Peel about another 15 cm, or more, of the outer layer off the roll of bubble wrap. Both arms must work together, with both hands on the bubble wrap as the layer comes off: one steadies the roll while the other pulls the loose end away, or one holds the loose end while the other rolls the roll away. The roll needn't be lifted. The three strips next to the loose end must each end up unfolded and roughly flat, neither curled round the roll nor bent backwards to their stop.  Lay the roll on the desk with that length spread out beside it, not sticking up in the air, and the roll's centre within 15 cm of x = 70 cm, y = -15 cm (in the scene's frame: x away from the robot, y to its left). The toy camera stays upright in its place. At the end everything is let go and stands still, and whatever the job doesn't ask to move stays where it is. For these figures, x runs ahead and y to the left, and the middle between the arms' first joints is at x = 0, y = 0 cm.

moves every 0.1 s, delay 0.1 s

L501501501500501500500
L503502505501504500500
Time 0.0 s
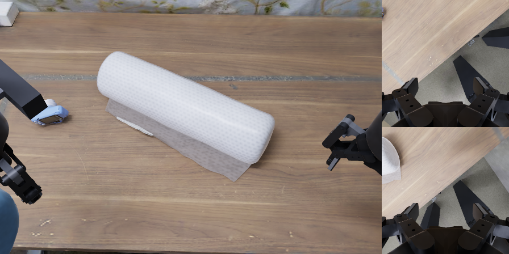C557 R561621302498600498573500432085 L436620306500600498574498433085

L506505510502509499500
L509509516503516499500
L513513522505522499500
L517517528506529499500
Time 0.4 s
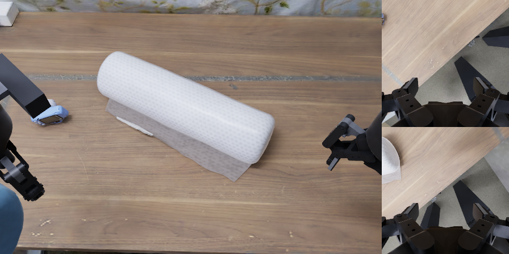C557 R561621302498600498573500432085 L437621308501600500568499427085

L521521533508534499500
L524523537509539499500
L526526539510542500500
L527527540511545501500
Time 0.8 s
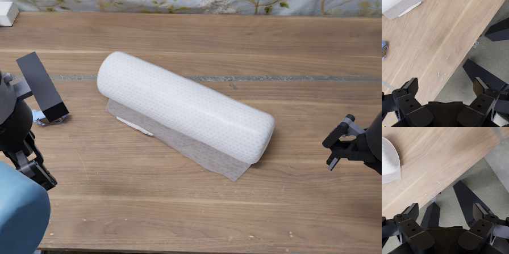C557 R561621302498600498573500432085 L442625317504600507544504411085

L528528540512547502500
L529529539512549502500
L529529538513549503500
L528528536513548504500
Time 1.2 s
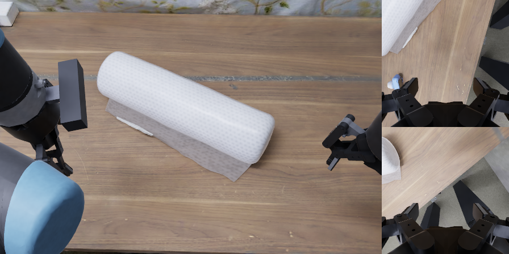C557 R561621302498600498573500432085 L449631326507599515507515401085

L527527533513546505500
L525525530513543506500
L523523526512540506500
L520521522511536506500
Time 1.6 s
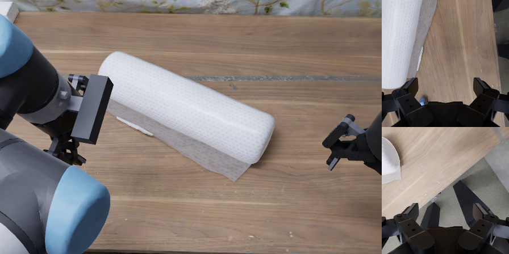C557 R561621302498600498573500432085 L456637334511597523470525408085

L517519518509531505500
L514516514508525504500
L510512509505518503500
L507509505503511502500
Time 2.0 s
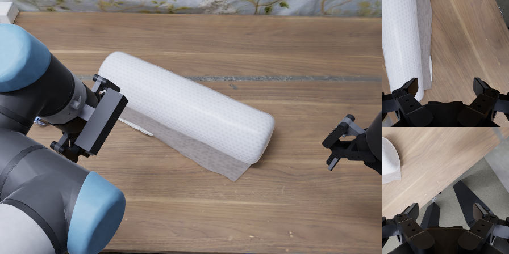C557 R561621302498600498573500432085 L460640339513595528447531421085

L504507502502506502500
L502505500501503501500
L501504499
L500504499
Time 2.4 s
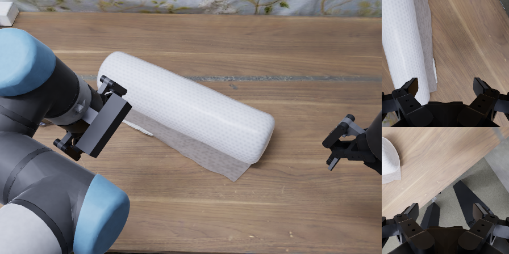C557 R561621302498600498573500432085 L461641340514595529443532424085

L500503499
L499502499
hold
hold
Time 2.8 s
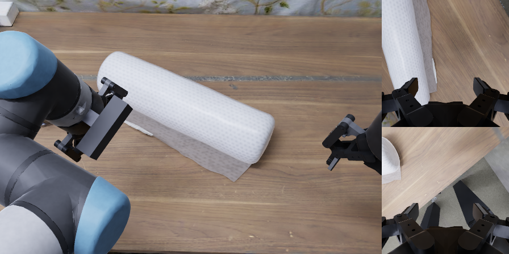C557 R561621302498600498573500432085 L461642340514595529443531424085

hold
L500500501500501500500
L502502502501504501500
L505504505503509502500
L508506508505515503500
L512509512508521504500
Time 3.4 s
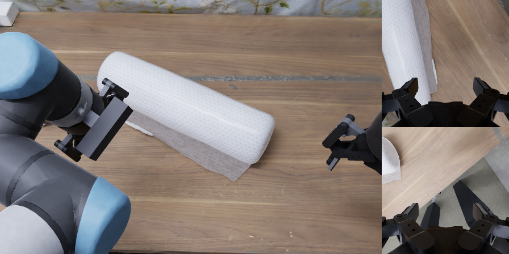C557 R561621302498600498573500432085 L462642340514595529439532427085

L515512514510526506500
L518514516512531507500
L520516517514535509500
L522518518516539510500
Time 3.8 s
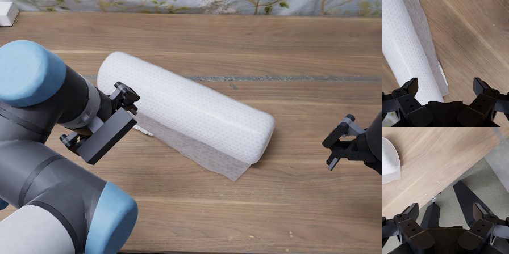C557 R561621302498600498573500432085 L465645343517593534423534446085

L523518518517541511500
L523519517519543513500
L523518516520543514500
L522518514520543514500
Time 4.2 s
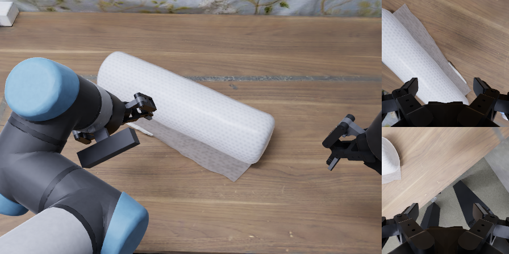C557 R561621302498600498573500432085 L470650348521589541407531480085

L521517512520542515500
L520515511520540515500
L518514509520537515500
L517512507519534514500
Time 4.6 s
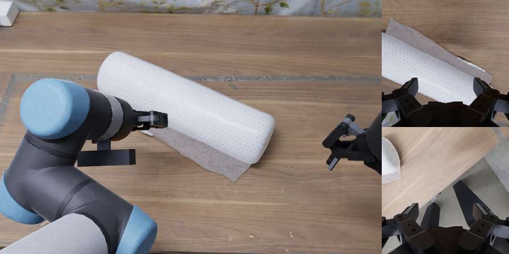C557 R561621302498600498573500432085 L475654351526584547404519518085

L515510506517530513500
L512508504515526511500
L510507503512520509500
L507505502509515507500
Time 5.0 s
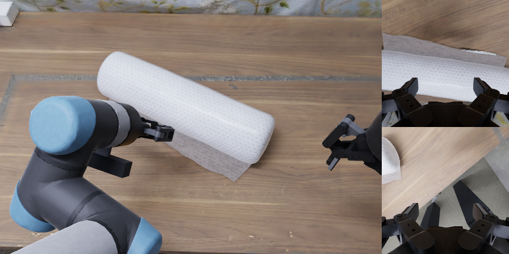C557 R561621302498600498573500432085 L478656352529580552410505543085

L505503501506509504500
L503502500503505503500
L502501500502503501500
hold
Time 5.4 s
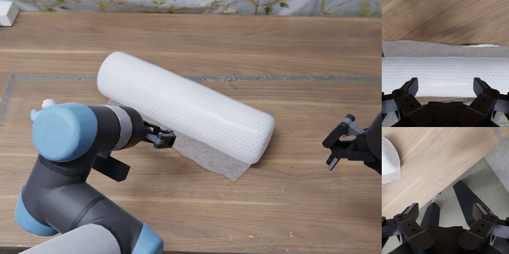C557 R561621302498600498573500432085 L479657352530579553413500550085

hold
hold
hold
hold
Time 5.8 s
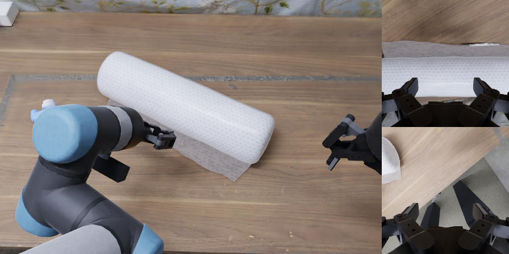C557 R561621302498600498573500432085 L479657352531579554414499550085

hold
R500500500500497500500 L503505499
R500500500500493500500 L506510499
R500500500500490500500 L508515498
R500500500500488500500 L510518498
R500500500500487500500 L510520498
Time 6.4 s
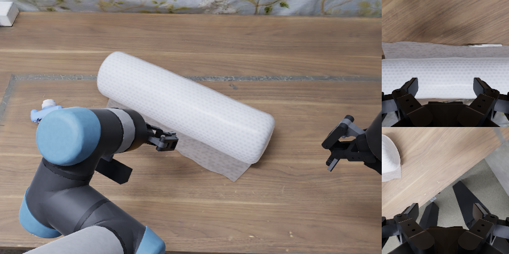C557 R561621302498600498577500436085 L481660352531579554414500551085

R500500500500486500500 L511521498
R500500500500486501500 L511522498
R500500500500485501500 L511522498
R500500500500485501500 L511522498500499500500
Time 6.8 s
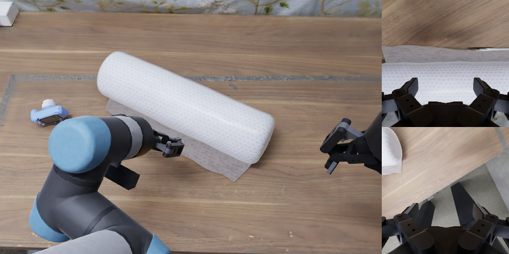C557 R561621302498600498584500446085 L484665351531579554414500551085

R500500500500486500500 L510521498
R500500500500487500500 L511521498
R500500500500489500500 L511521499
R500500500500490500500 L512521499
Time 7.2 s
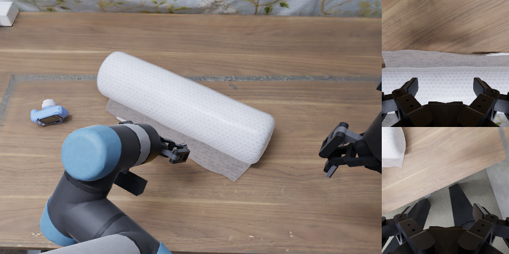C557 R561622302498600498590500455085 L487670351531579554414500550085

R500500501500490500500 L513521499
R500500501500490500500 L513521499
R500500501500491500500 L513521499
R500500501500491500500 L513521499
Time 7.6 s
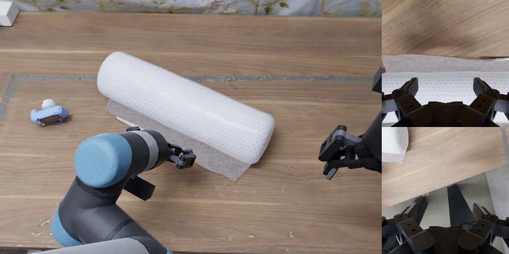C557 R561622302498600497593501463085 L490675350531579554414500550085

R500500500500491500500 L513521499
R500500500500490500500 L513520502
R500499500501489500500 L513519505
R500500500501489501500 L513519508
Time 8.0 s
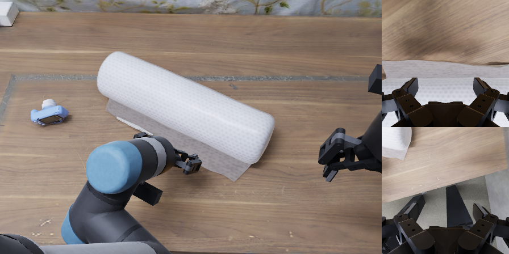C557 R561622302498600497595501470085 L493680350531579553414500550085

R500500501501489501500 L512518509
R500500501500489501500 L512517510
R500500501500490500500 L511515509
R500500500500491500500 L510514509
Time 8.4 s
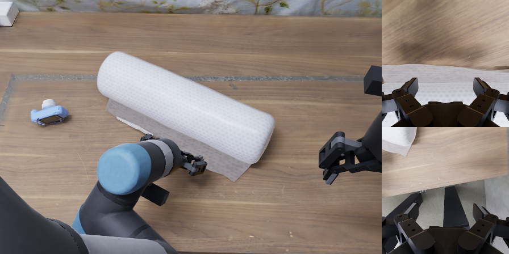C557 R561622302498600498598501479085 L496685352531579553414500550085

R500499500500493500500 L508510507
R500499500500493500500 L506508508
R500499500500492500500 L506507508
R500499500500491500500 L505507509
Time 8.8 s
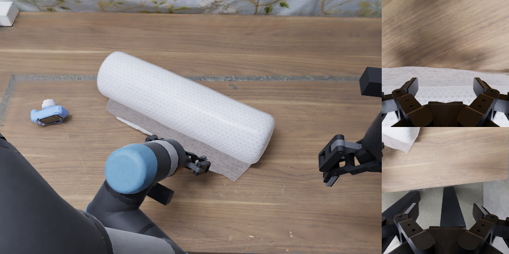C557 R561622302498600497599502485085 L497687353531579553414500550085

R500499501500491500500 L505506509
R500499501500491500500 L504506509
R500499501500492500500 L504505509
R501499501500492500500 L503505508
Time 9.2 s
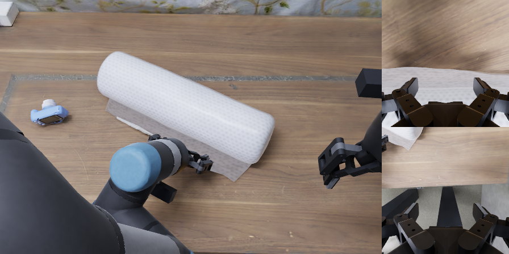C557 R561622302498600497600502492085 L499689355531579553414500550085

R501499501500493500500 L503504508
R501499500500494500500 L502504507
R501499500501495500500 L501503506
R500499500501494500500 L501502505
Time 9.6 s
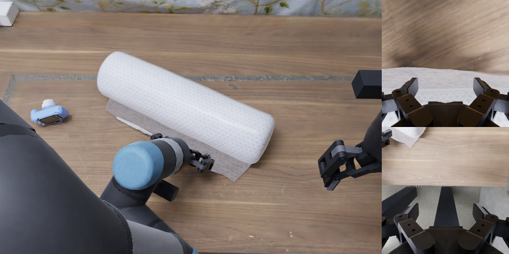C557 R561622302498600497600502498085 L500690356531579553414500550085

R500499501501493500500 L501502505
R500499501500493500500 L501502504
R500499501500492500500 L501502504
R500499500500492500500 L501503504
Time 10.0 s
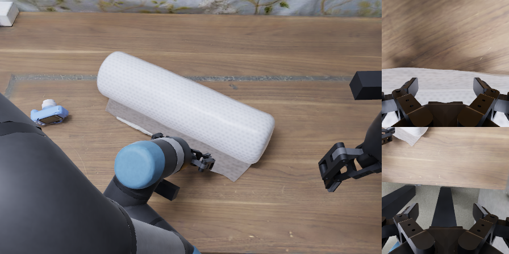C557 R561622302498600497600502503085 L500691357531579554414500550085

R500499500500492500500 L500503504
R500499500500492500500 L500503504
R500499501500492500500 L500503505
R500499501500493500500 L500502504
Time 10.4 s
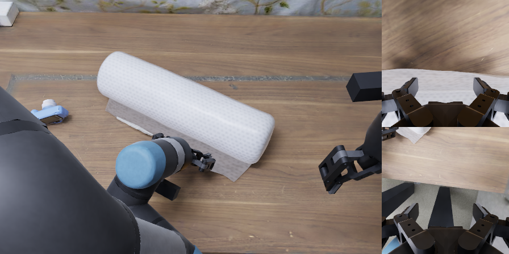C557 R561622302498600497599502510085 L500692357531579554414500550085

R500499501500491500500 L500502504
R500499501500488500500 L500502503
R501499500500486500500 L500502503
R501498500501484501500 L500503502
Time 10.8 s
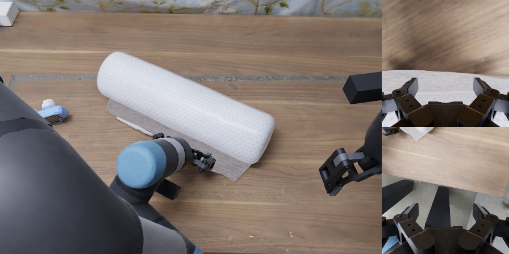C557 R561622302498600497598502518085 L500693358531579554414500550085

R501498501501487501500 L499502502
R500498501501491500500 L499502502
R500499501500495500500 L499502502
L499501501
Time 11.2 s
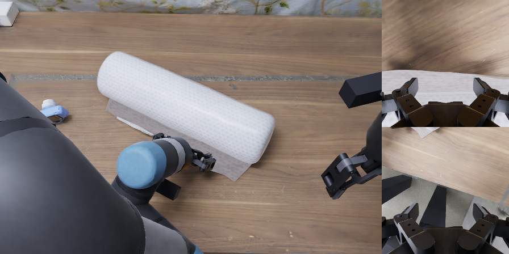C557 R561622302498600497596503528085 L501693358531578554414500550085

L499501501
L499501501
L499502501
L499502501
L498502501
L498501501
L498501501
L498501501
L498502501
L498502501
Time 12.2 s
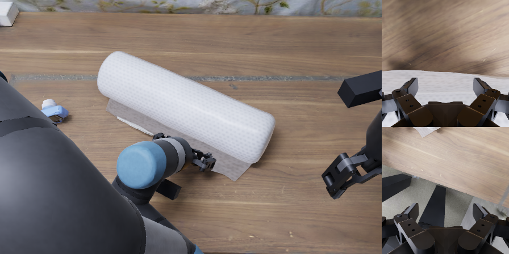C557 R561622302498600497596503529085 L501693358531578554414500550085

L498503501
L498503501
L498504501
L498504501
L498504501
L498504500
L498504500
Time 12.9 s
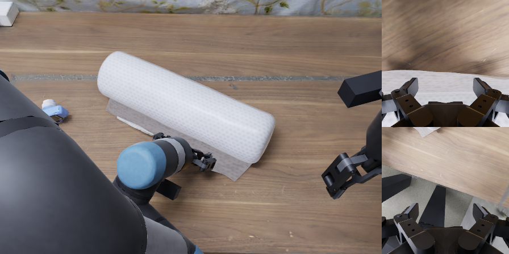C557 R561622302498600497596503529085 L501693358531578554414500550085

L498504500
L498504500
L498504500
L498504500
L498504500
L498504500
L498504500
L498504500
L498504500
R500500499500496500500 L500504494
R500500499500493500500 L502504489
R500500500500490500500 L504504483
R500500500500488501500 L506504479
R500500500500487501500 L507503476
R500500500500489500500 L505503480
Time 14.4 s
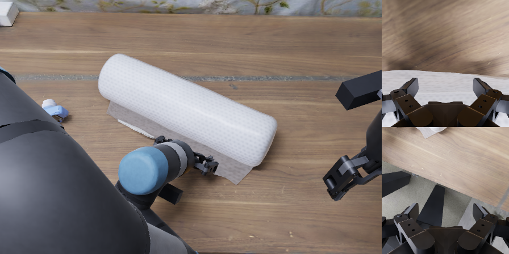C557 R561622302498600497593503537085 L502693355531578555413500550085

R500500500500489500500 L506503480
R500500500501489500500 L506503479
R500500500501488500500 L507503478
R500500500501487500500 L507503476
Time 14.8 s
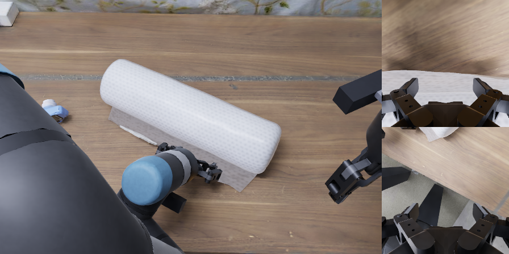C557 R561622302498600497589503545085 L504693350531578555413500550085

R500499500500487501500 L507503476
R500499500500489501500 L505503480
R500499500500489501500 L506503480
R500499500500489500500 L506503480
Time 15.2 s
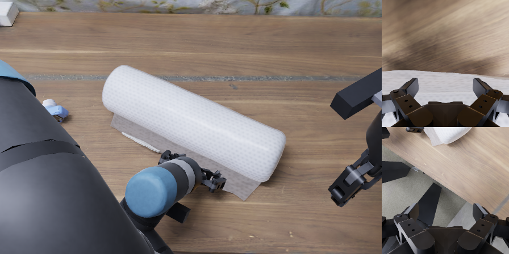C557 R561622302498600497584504554085 L506693345531578554413500550085

R501499500500489500500 L506503479
R501499501500489500500 L506503479
R501499501500489500500 L505503480
R500499501501490500500 L505503481
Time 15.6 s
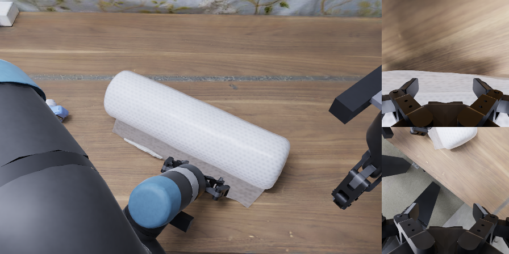C557 R561622302498600496579504561085 L507693341531578554413500550085

R500499501501491500500 L504503484
R500499501501492500500 L504503485
R500499500500493500500 L503503486
R500499500500493500500 L503503487
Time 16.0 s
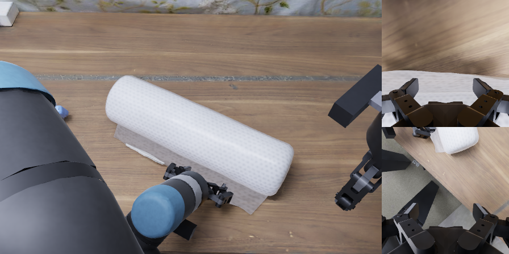C557 R561622302498600497574504567085 L509693337531578554413500550085

R500499500500494500500 L503503488
R500499500500494500500 L502503489
R500499500500495500500 L502503490
R500499500500495500500 L502503490
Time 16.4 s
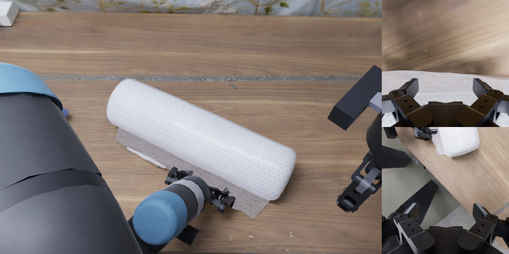C557 R561622302498600496571504571085 L509693335531578554413500550085

R500499501500496500500 L501503491
R500499501500496500500 L501502492
R500499501500496500500 L501502492
R500499501500497500500 L501502493
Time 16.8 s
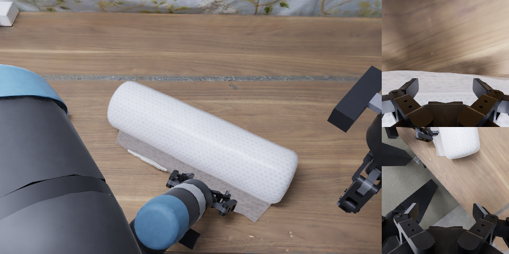C557 R561622302498600496568504573085 L510693333531578554413500550085

R500499500500497500500 L501503493
R500499500 L500502494
R500499500500498500500 L500502494
L500502494
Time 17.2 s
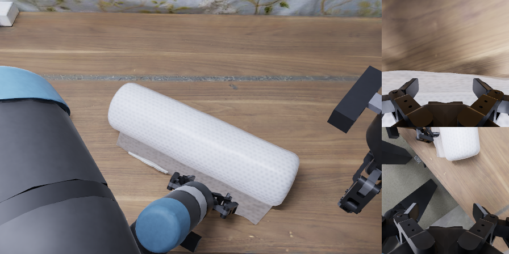C557 R561622302498600496566504575085 L510693332531578554413500550085

R500500500500498500500 L500502494
L500502495
R501500500500498500500 L501502495
L501502495
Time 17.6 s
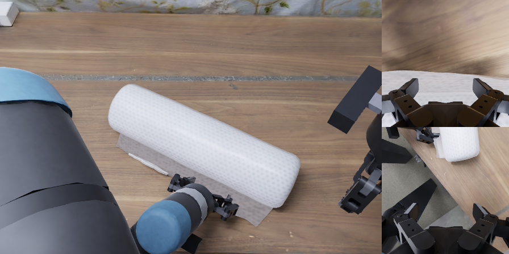C557 R561621302498600496565504576085 L511693331531578554413500550085

R500500500500498500500 L501502495
L500502495
L500502496
L500502497
